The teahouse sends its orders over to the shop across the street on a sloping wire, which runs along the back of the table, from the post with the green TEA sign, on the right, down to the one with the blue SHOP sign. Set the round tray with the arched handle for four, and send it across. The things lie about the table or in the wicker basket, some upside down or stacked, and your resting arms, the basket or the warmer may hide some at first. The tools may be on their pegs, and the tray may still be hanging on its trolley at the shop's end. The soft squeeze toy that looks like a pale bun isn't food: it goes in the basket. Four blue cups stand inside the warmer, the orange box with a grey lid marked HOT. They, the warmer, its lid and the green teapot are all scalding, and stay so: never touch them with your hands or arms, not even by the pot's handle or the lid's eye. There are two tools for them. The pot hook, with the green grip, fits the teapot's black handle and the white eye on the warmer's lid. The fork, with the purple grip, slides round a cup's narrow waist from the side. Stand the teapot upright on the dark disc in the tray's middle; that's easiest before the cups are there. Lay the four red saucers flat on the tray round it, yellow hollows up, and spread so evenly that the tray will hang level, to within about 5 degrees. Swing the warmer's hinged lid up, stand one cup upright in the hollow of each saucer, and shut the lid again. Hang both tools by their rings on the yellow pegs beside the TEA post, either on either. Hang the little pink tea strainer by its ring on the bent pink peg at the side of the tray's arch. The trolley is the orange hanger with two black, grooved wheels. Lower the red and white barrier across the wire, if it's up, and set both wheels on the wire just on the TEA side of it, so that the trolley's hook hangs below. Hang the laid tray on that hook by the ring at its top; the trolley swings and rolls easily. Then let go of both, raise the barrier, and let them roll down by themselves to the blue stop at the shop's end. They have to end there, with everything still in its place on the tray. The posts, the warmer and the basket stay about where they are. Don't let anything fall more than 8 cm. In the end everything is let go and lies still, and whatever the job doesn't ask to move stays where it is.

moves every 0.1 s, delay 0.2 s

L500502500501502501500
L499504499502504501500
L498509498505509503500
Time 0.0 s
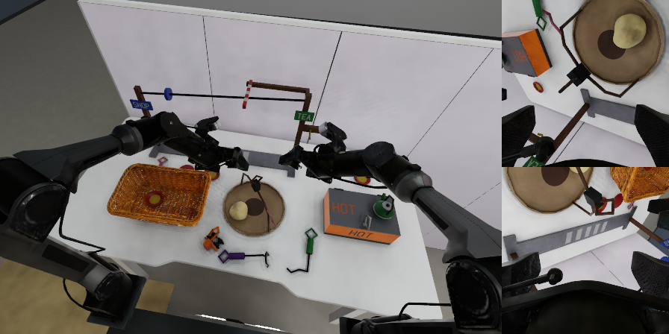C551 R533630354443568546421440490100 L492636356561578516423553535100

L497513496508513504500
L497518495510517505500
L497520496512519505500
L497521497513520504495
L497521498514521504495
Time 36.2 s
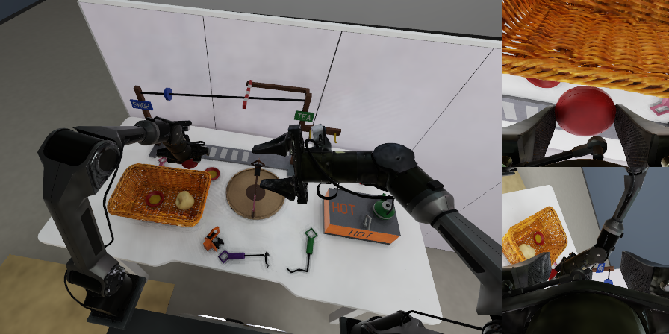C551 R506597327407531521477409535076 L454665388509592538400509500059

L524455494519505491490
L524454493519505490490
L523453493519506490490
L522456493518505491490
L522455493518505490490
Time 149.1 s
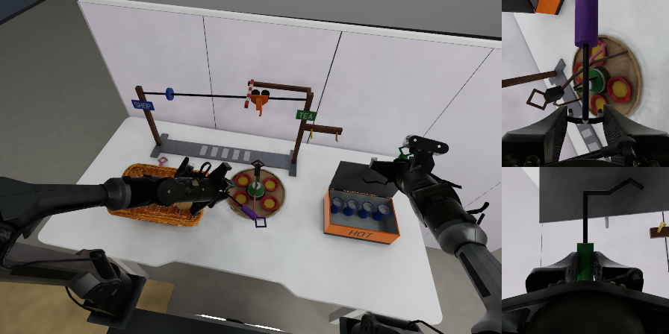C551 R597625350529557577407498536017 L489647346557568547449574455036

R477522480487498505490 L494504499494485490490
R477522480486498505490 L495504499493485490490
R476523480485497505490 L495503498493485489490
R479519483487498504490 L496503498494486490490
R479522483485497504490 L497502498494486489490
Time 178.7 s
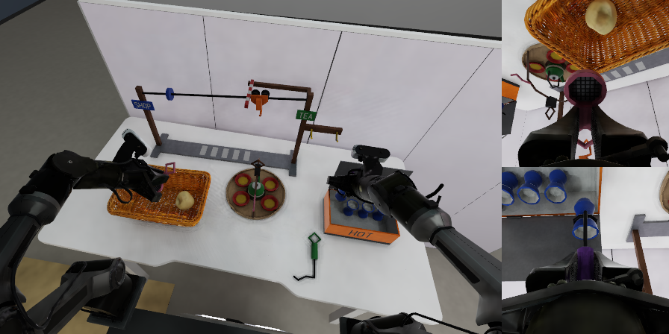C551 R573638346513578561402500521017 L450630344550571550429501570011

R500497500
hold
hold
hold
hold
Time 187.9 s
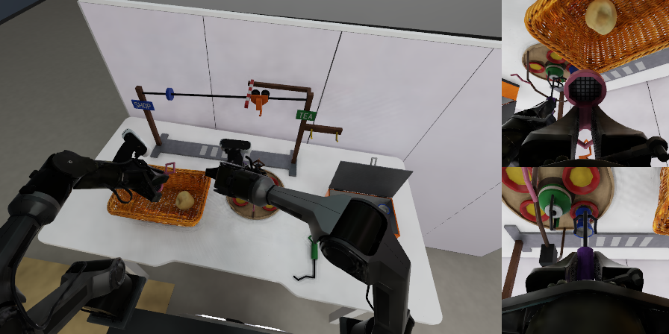C551 R496646359504577563400500507017 L450630344550571550429501570011

R503459463500474500490
R507462465500475501490
R511466467500476501490
R522477474500481501490
R532486481500485501490
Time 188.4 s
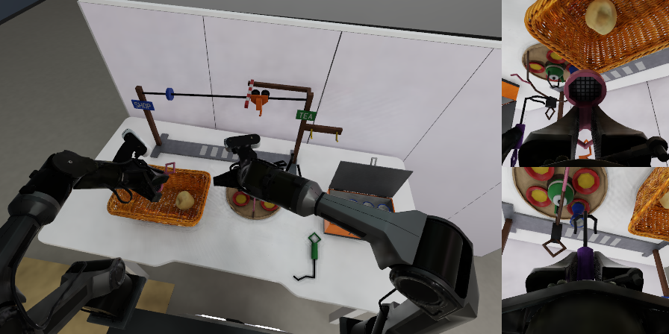C551 R501630345484578561403501474017 L450630344550571550429501570011

R528493488500491501490
R529498492500494501490
R532502495500496501490
R536504495500496501490
R527502497501497502490
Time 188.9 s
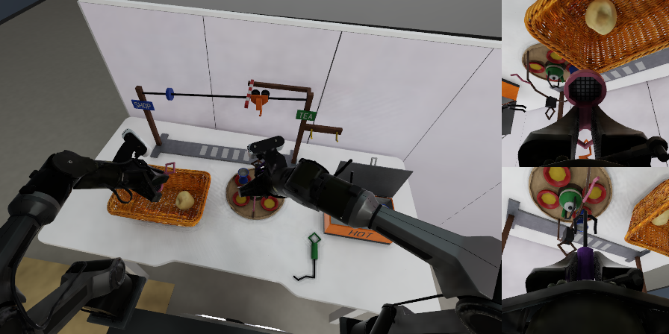C551 R516629340477579557408501462017 L450630344550571550429501570011

R526502496501497502490
R530503496501498502490
R535505495501498502490
R526503496
R526503496502500502490
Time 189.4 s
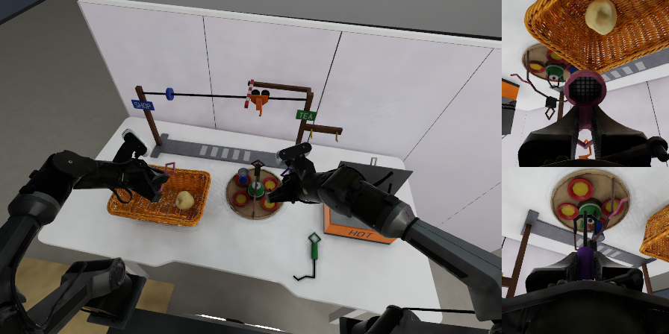C551 R530632339477579556408501461017 L450630344550571550429501570011

R530503496502502502490
R536505495502503502490
R526503497502502502490
R526503497502502502490
R530503497503504502490
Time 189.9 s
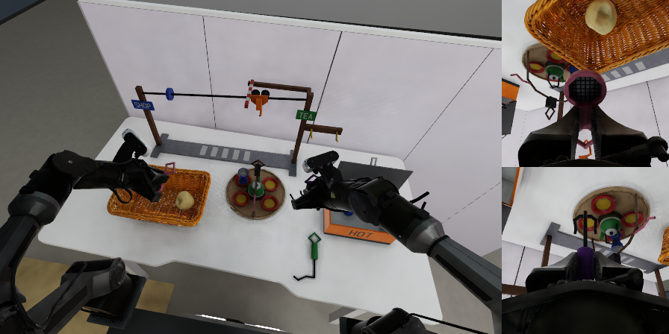C551 R545637337479580557407501464017 L450630344550571550429501570011

R536505496503505502490
R525502497502504502490
R525502498502505502490
R530503498503506502490
R537505496503508501490
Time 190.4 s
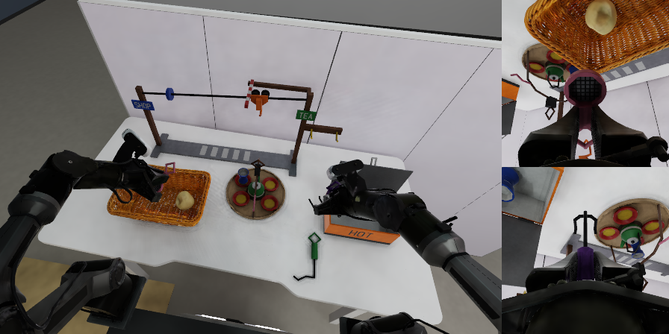C551 R559640335483579558404500471017 L450630344550571550429501570011

R525502498503505501490
R525502498503506501490
R530503498503508501490
R535505498502509501490
R526502499502506500490
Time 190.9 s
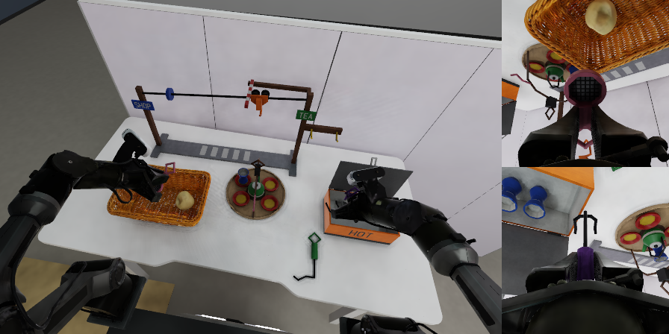C551 R571643333488579560402500481017 L450630344550571550429501570011

R521502500502505500490
R518503499502505501490
R517504499502505501490
R515503501501504501490
R512503501501503501490
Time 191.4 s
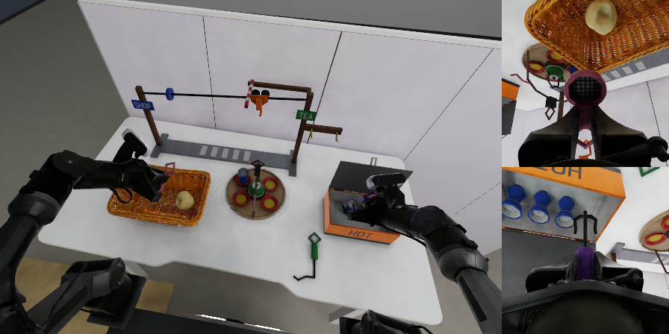C551 R581645332494578562401500490017 L450630344550571550429501570011

R509502501
R508502501501502501490
R507502501
R507503501500502501490
R507503501
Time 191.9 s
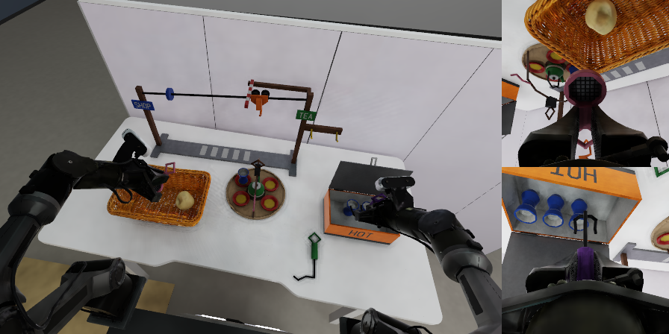C551 R587646332497578563400501494017 L450630344550571550429501570011

R504502501
hold
R498500502
R498500502
R498500501
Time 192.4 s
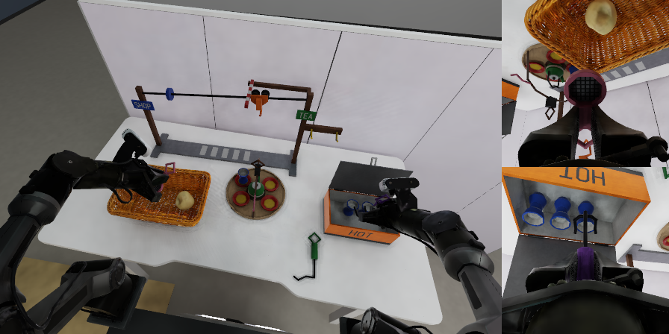C551 R588647332498578563400501495017 L450630344550571550429501570011

hold
hold
hold
hold
R499507500
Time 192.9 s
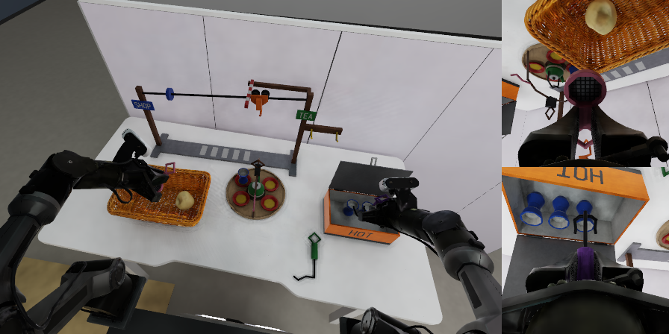C551 R588647332497578563400500495017 L450630344550571550429501570011

R499515500501500501490
R499528501
R500535502500500500490
R501531503
R502524505
R501513507
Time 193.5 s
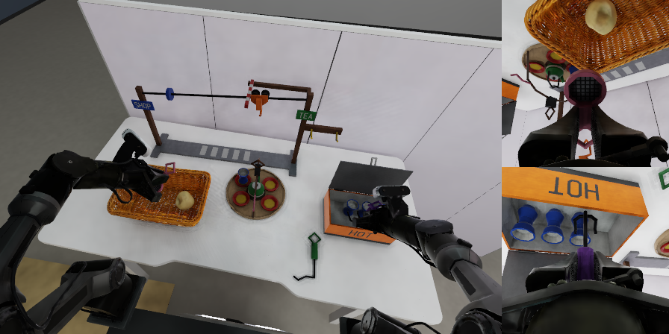C551 R587659332495578562400498495017 L450630344550571550429501570011

R501505509
R500501506
R500499504
R501497504
R501497503
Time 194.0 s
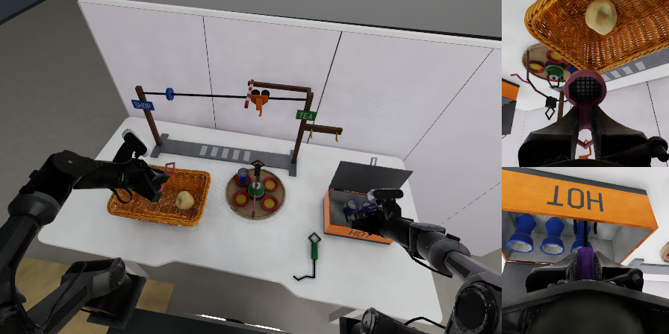C551 R587662334496578562400498495017 L450630344550571550429501570011

R501497503
R501498503
R501498504
R500499505
R500499510
R499499514
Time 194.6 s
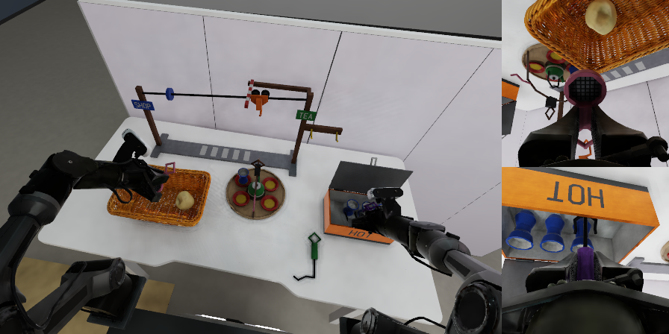C551 R587661336496578563400499494017 L450630344550571550429501570011

R500499517
R499499517
R499500517
R499499517
R500499514
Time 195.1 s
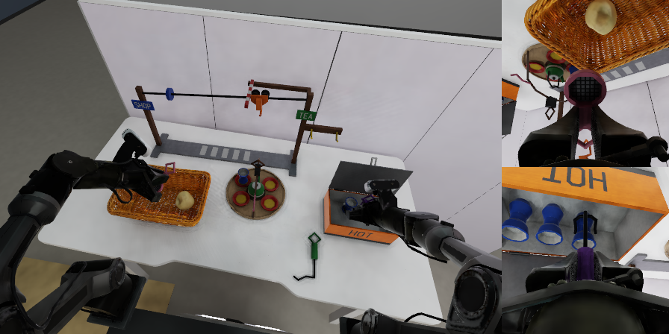C551 R587661342496578563400499495017 L450630344550571550429501570011

R500499512
R500497506
R500493502
R500492500501500499490
R500491500
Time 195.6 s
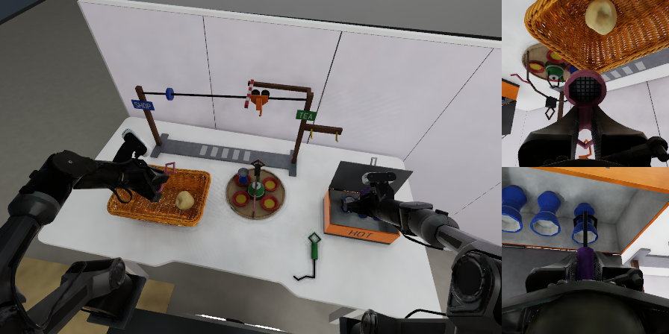C551 R587660346496578562400499495017 L450630344550571550429501570011

R499487500
R499485500
R500473498502499501490
R499461497
R499450495
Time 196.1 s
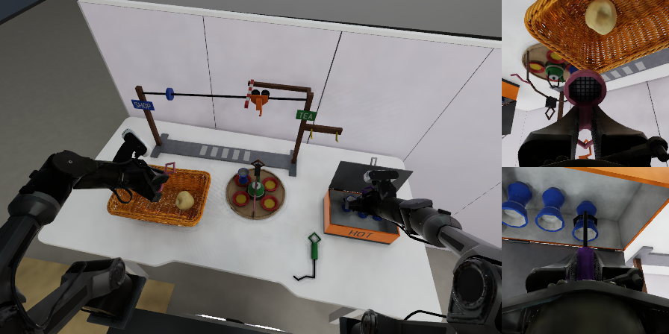C551 R587655346496577563400499495017 L450630344550571550429501570011

R501445493
R502455493
R502466493
R502481495
R502489496
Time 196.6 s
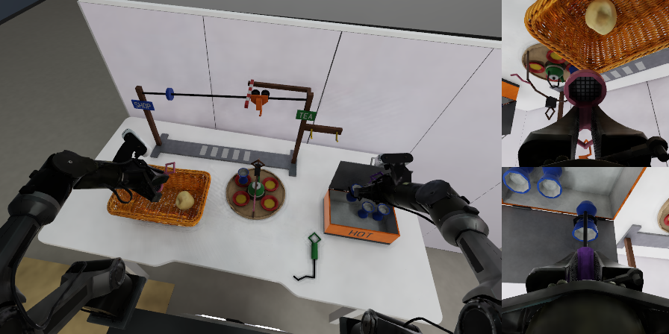C551 R586639345494577563400498493017 L450630344550571550429501570011

R502493498
R502494498
R502494499
R502493499
R502495499
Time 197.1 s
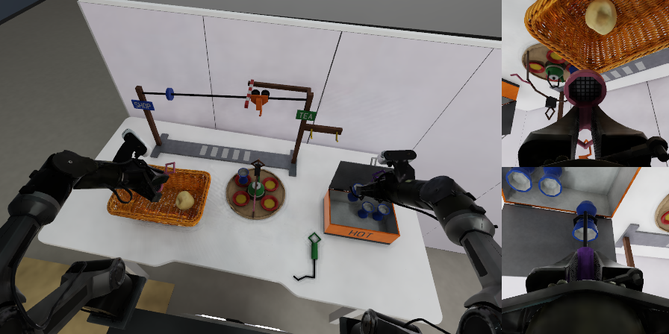C551 R586637344494578563400498493017 L450630344550571550429501570011

R502497499
hold
hold
hold
hold
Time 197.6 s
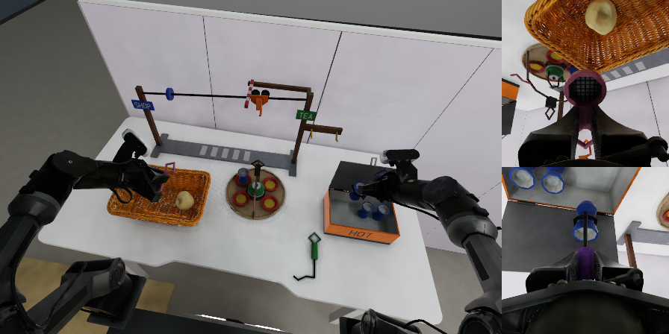C551 R587636344495577563400499494017 L450630344550571550429501570011

R495500501500498499490
R490500500500496499490
R479500501500492499490
R468500501500488500490
R460503502499485500490
R456504504499483500490
R462504504499485500490
R463507509499486500490
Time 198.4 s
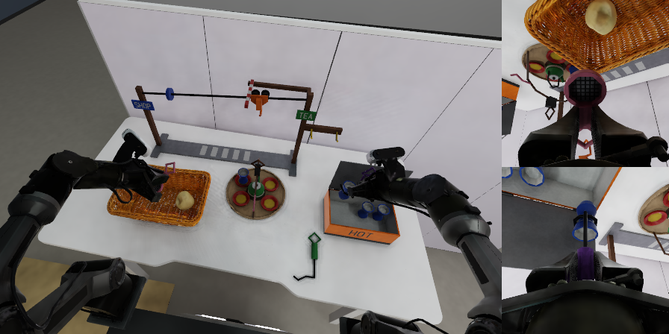C551 R575636345486577562402500479017 L450630344550571550429501570011

R461510514499486501490
R463510515499487501490
R465511519500488501490
R465512523500489500490
R466512525500490500490
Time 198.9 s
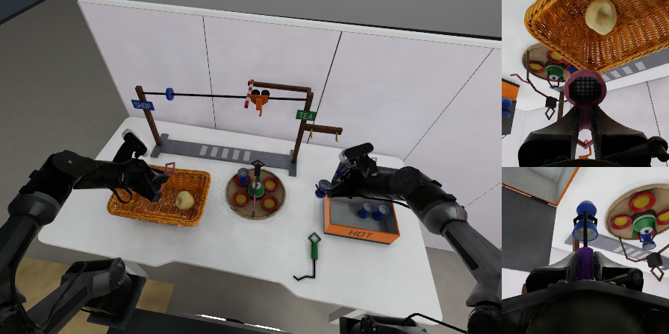C551 R560638348474578557408499460017 L450630344550571550429501570011

R466513526501491500490
R465514526501491500490
R465514526501491500490
R464514526500492500490
R466513524500492500490
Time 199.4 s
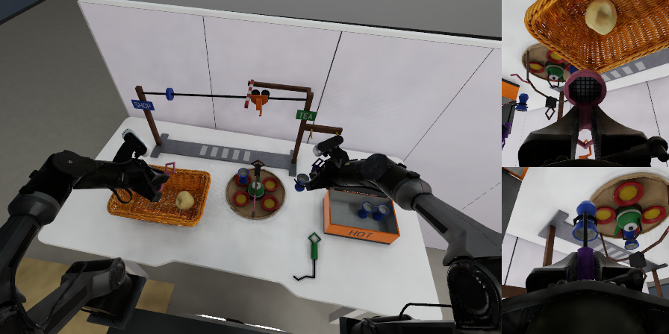C551 R545643359466578553416499446017 L450630344550571550429501570011

R469512521500493500490
R477510515501495500490
R481509513501497500490
R483508512501497500490
R484508511
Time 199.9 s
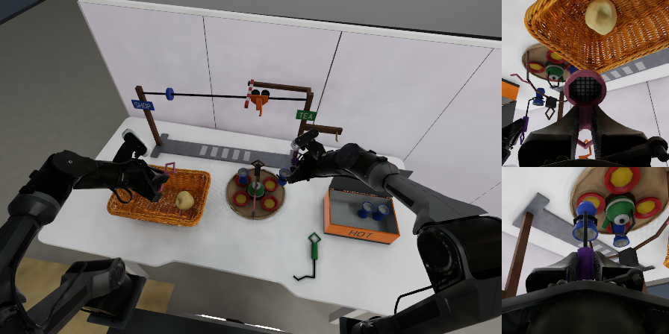C551 R536646366462578550420499440017 L450630344550571550429501570011

R486507509500497500490
R488507507
R490506506
R490506505500498500490
R490507505
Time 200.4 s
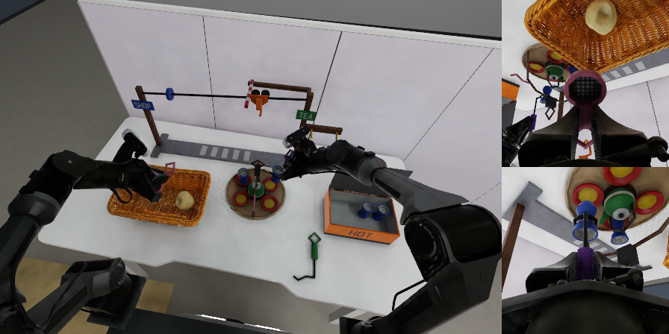C551 R531648369461577549422500438017 L450630344550571550429501570011

R489507505
R491506504500498501490
R494505503
R496504502
R497504502
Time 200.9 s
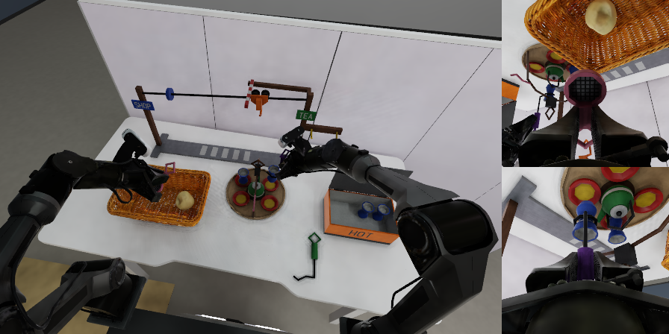C551 R529649370459577549423500436017 L450630344550571550429501570011

R498504502
R498504501
R499503501
R499502501
hold
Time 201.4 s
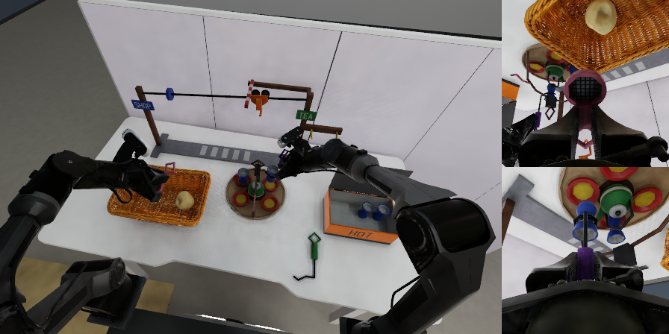C551 R528650371459577548423499436017 L450630344550571550429501570011

hold
hold
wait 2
R500505499
R500510499
R500517499
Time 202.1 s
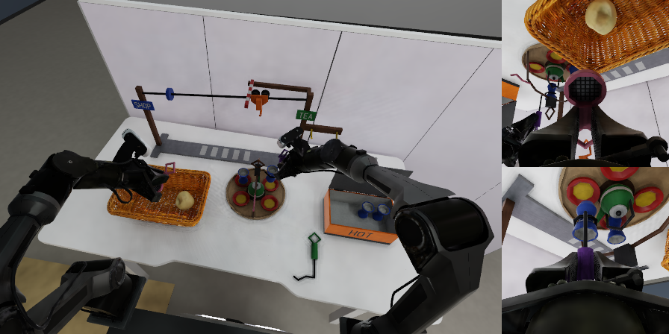C551 R528650371459577549423499436017 L450630344550571550429501570011

R500523498
R501522497
R501519497
R501515497
R501513498
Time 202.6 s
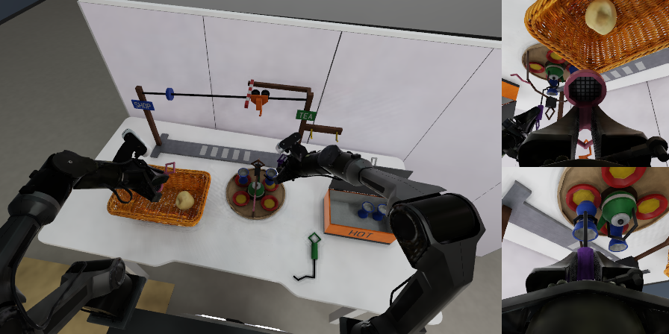C551 R528657371458577549423500436017 L450630344550571550429501570011

R501510497
R501507497
R501505497
R501504497
R502504496
